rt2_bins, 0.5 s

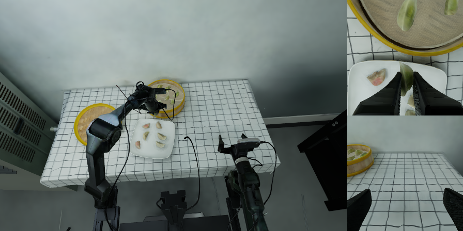R 179 -295 158, 96 -2 -27, -2 -100 1, 99. L 386 60 110, 18 -9 -98, -10 -99 7, 13. Camera -176 -9 916, 55 -3 -83, -8 -100 -2

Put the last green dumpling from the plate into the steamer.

0 128 128 128 128 128 128 0 174 101 121 124 119 118 234
